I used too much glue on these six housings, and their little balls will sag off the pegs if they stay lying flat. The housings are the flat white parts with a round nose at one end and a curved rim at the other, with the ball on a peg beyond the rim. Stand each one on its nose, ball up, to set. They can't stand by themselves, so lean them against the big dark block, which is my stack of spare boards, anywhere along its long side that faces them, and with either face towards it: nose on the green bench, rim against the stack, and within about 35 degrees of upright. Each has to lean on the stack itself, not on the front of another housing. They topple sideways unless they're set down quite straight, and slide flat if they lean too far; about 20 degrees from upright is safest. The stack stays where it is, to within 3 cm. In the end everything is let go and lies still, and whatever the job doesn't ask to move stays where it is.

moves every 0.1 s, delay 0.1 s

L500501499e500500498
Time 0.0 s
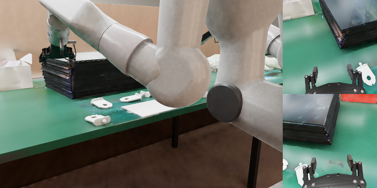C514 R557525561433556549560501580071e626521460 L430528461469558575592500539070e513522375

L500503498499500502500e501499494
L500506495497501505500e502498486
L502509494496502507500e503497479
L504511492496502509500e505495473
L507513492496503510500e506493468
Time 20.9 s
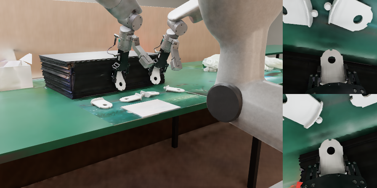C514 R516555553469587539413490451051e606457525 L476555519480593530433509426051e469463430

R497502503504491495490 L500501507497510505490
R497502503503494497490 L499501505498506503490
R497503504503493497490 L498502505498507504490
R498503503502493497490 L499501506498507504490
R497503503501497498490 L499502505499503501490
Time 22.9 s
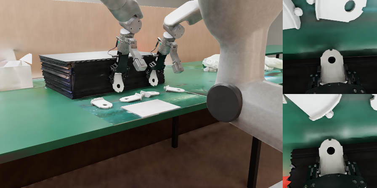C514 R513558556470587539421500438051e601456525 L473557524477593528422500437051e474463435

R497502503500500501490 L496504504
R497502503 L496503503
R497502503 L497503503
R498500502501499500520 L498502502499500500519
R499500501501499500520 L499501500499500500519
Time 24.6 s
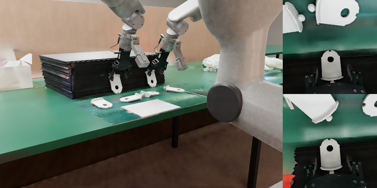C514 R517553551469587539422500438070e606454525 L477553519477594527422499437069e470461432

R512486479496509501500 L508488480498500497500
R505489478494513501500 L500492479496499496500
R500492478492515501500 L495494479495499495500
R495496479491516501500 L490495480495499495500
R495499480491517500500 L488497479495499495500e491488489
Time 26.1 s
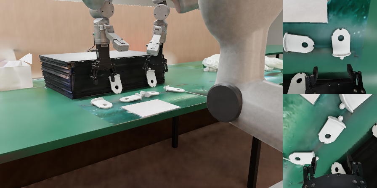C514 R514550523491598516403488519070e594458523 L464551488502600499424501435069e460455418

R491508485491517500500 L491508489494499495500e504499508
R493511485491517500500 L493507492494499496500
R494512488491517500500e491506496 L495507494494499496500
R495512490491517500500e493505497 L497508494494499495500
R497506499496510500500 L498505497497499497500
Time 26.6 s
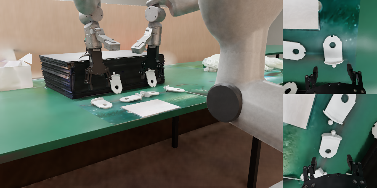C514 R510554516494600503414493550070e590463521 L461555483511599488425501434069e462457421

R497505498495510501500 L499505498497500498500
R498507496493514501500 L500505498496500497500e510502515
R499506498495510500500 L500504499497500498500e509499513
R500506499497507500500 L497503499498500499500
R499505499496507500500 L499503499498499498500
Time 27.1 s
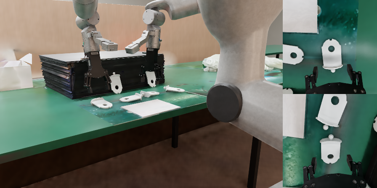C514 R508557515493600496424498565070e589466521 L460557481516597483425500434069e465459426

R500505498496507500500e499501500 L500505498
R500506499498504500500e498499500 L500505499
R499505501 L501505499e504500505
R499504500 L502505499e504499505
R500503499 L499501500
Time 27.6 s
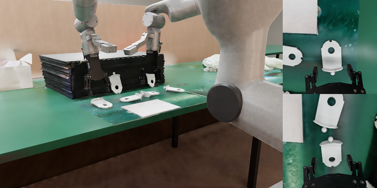C514 R508560515492599492429500570070e589467520 L461560481518597481426501433069e467460428

hold
hold
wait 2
R499507500 L501506500
R498513500 L502513499
R499517499 L504517497
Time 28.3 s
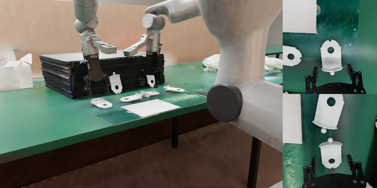C514 R508562515492599492429500571070e588468520 L460561481517597481426500433069e467460428

R499516499 L504516498
R499514499 L504513498
R499511499 L503510498
R500509499 L502508499
R500507500 L502507499
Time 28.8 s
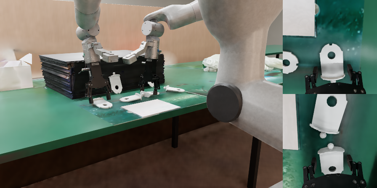C514 R507569514492599492429500571070e587472518 L461568480517597481426500433069e469464429

R500506500 L503505499
R500504500 L502504499
R500502500 L501503500
R500501501 L501502500
R500501501501499500460 L501501500499500500460
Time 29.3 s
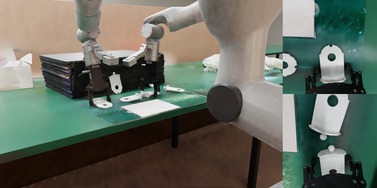C514 R507570514492599492429500571070e586473517 L462569479517597481426500433069e469465429

R500501500501500500460 L501501500499501499460
R499500500500500500460 L501501500500501500460
R500500500500500500460 L500501500500500500460
R500500500500500500460 L501501499500500500460
R500500500500500500460 L501501499500500500460
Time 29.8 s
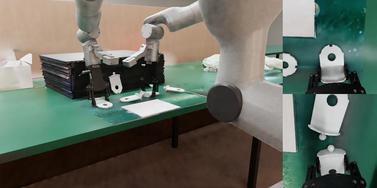C514 R507571514492599492429500570051e586473518 L462569480517597481425500434051e469465429

R500492500 L501493499
R500484500 L501485499
R499476501 L498477501
R499473502 L498474501
R499482502 L498483501
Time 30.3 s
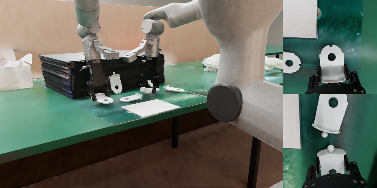C514 R507565513493599492429500570051e587470519 L463563479518596481426500433051e467462428

R499492502 L498494501
hold
hold
R502490505500504503490 L499493502502500502490
R504481510500507506490 L499486504504501504490
R507479517501511510490 L500482508507501505490
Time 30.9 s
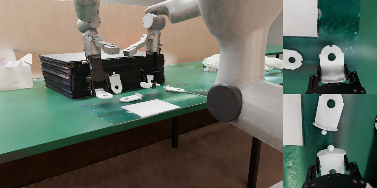C514 R508560514490599493431498572051e591468520 L462560480515597482426500433051e465457426

R510482519501514512490 L501483510508501505490
R514488520500515512490 L501484512508501506490
R514491520500515512490 L501484514509501507490
R515494521500515512490 L502486516510501507490
R515495521500514512490 L501488517510501507490
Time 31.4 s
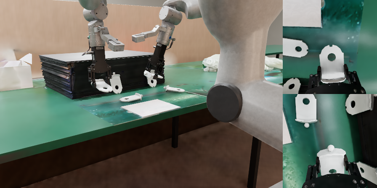C514 R511551524467594500452484586051e611471522 L462552485504600496425500434051e461450420

R516497521500515512490 L501490518509501508490
R516497520500515512490 L501491518509501508490
R516499520500514512490 L502494519509501507490
R516500521500514512490 L501496519509501507490
R516501521500515511490 L501499519510501507490
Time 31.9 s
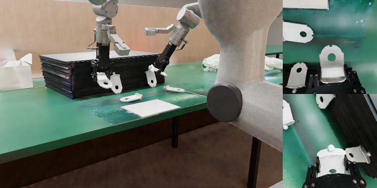C514 R517547537446583513484474595051e631477517 L461549495488598514424500434051e460447418

R516501521500515511490 L501500519510501508490
R515502521500514512490 L500503517509501508490
R515504522500514512490 L500505516508502507490
R515505522499515511490 L500507513508502507490e499511500
R515505521499515511490 L499507510509501507490e499512498
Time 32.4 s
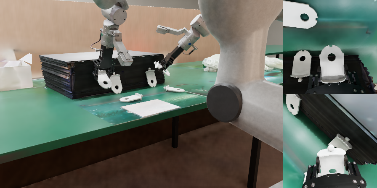C514 R522546547435571527512474596051e641480511 L460549504475592530423500436052e460448418

R514506523500514512490 L500507507509500507490
R513509523501514512490 L499506507508501507490
R512510523500515511490 L499507506508501507490
R509511521499515511490 L499506506509501507490
R505511519500515512490 L501506504508501508490
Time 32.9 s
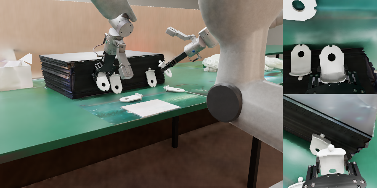C514 R528548561430554548544480587051e646484506 L458552509462580546423501436052e460453418

R503512517500514512490 L501506503508501508490
R502509508499508507490 L502505501505501504490
R501508506500509507490e495518489 L500505500504501504490
R499505510501513511490e491523486 L498502504507501506490
R499509502499508507490 L501504501504501504490
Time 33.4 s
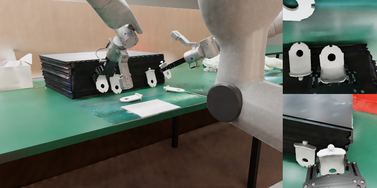C514 R529551568433540563564488576051e643492502 L457553511454569557422500437052e461457419

R499508501499508507490 L501505500503501503490
R499504507500512510490 L499503503504500504490
R499506502500508507490 L500504501502500502490
R498505501500505505490 L500503502501500501490e500509497
R499504505500506505490 L498502503502500502490e499510496
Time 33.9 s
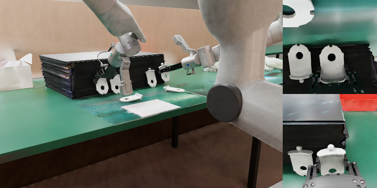C514 R528553569437533571574496567051e639499498 L458554512452564560422500438052e461460420

R498505503500506505490 L497503501
R498504503500503502490 L498502501
R498505503 L497501503
R498503504 L498502503
R498501502 L500501503
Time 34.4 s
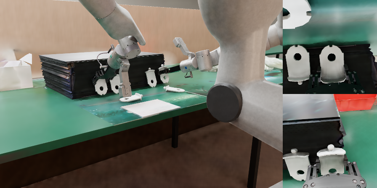C514 R528555571440531574578500563051e636502496 L456556512451563560422500437052e462462419

R498499501
hold
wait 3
R499502501 L499502501
R498505501 L498503502
R498505501499501499490 L498503501
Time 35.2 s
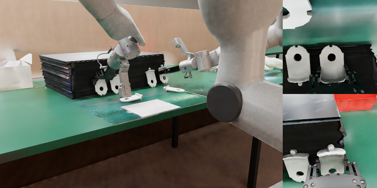C514 R527556571440531574578500563051e635503496 L456556513451563561422500438052e462463419

R498504501 L499503501501500501490
R499502501500501500520 L499502501501500501519
R500502501500500500520 L500502500500500501519
R500500500500500500518 L499500500500500500517
R501500500500500500505 L500500499500500500505
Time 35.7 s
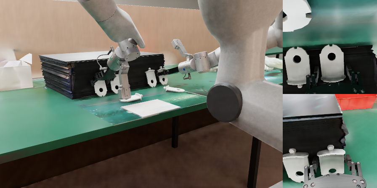C514 R526557571441531574578500562067e634503496 L456557514451562561422500438067e462464420

hold
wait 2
R503498497 L502497497
R506496493 L505494494
R511493488 L508489490
R514490485 L511486486
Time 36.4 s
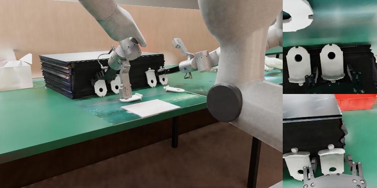C514 R528556569441531574578500562070e637502496 L457556512451562561422500437069e462463419

R516487482 L514484483
R517486480 L516483481
R515490481497498497500 L517485482499497497500e493495488
R513494482496497494500 L518488483498493493500e495498490
R511494484495495491500 L520492487498489489500
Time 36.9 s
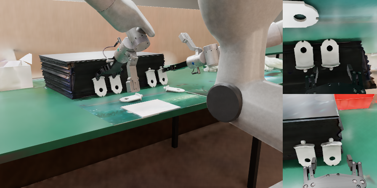C514 R534550560440534573577499564070e646497496 L464549502450564558424501435069e459459415

R508496483494494490500 L521494490498487487500
R506495485494493490500 L521496495498486486500
R503496485493493489500 L521498497498486486500
R502496486493493489500 L518499500498486486500
R500496487493492490500 L515500500497486486500e505496511
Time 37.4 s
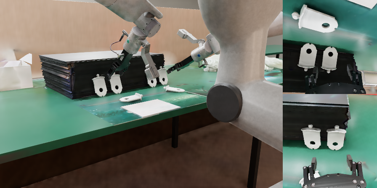C514 R538550551442555560569494572070e652488499 L474547497454578543444512418069e459460415

R500497487493492490500 L513501501497485487500e505494512
R500497488494493490500e497497505 L511498504498486488500
R498499488494493490500e494500505 L511501502498486487500
R497501487493493490500 L511503501498485487500
R496501487493492490500 L512504501497485486500e504498507
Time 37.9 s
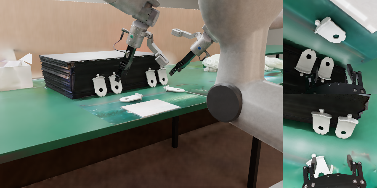C514 R539551544448573545557491581070e651485502 L480548497466590527472518406069e461461418

R496501487493492490500 L512504502497485486500e504495508
R497503489493493489500 L507502504498485488500
R496504490493493490500 L509504503498485487500
R495504493493493490500 L510507501498485486500
R495505495492493490500 L509508501497485486500e502504502
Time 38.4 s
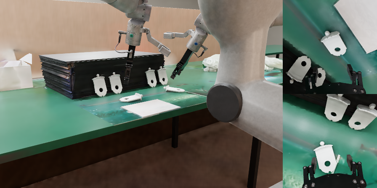C514 R539554537459587527544493589070e644486506 L486551497483597515503516401069e462463420

R494504497492493490500 L507510501497485487500e502503503
R495504498493493490500e474490519 L503508503498486488500
R495503499494494491500e476485520 L505509502497485487500
R496500504496494492500 L504509502497485487500
R495498504498497496500 L502505501498491492500
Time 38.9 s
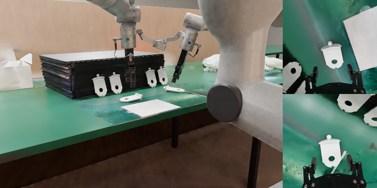C514 R539558534474596510532498595070e633484513 L490555497504600508531506405069e463467420

R497500504499498497500e489485511 L501504500499494494500e500499500
R498503501498498496500e489485511 L502505501499494494500e500498501
R498500503499498497500 L497505501499494496500
R496500503 L500505501500497498500
R498504501 L502506501
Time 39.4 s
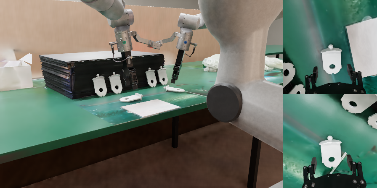C514 R537559535480598507528499596070e627478518 L491558497514599507542500409069e464469420

R499504500e496487506 L501505501
Re497487506 L501503501
R500497505
R499498503 Le500496503
Le500496503
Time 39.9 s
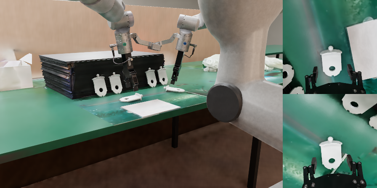C514 R537560535480598506528500596070e626475519 L491559497514599507543500410069e464469420

L499499502
hold
hold
hold
hold
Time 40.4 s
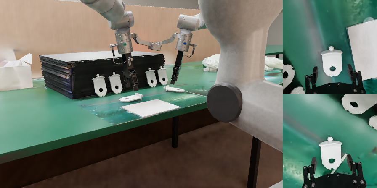C514 R537560535480598506528500596070e626475519 L491559497514599507542500409069e464469420

hold
hold
R499506501 L501507500
R497513502 L503513501
R497516500 L504517499
R497517498e491494504 L504517500
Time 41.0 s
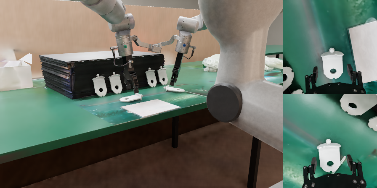C514 R536563536480598507528499596070e625476519 L492562498514599508543501410069e465470421

R498514498e491491505 L503515499
R497508501 L502513499
R496505501 L501510500
R498507499 L501508500
R499506499 L502506499
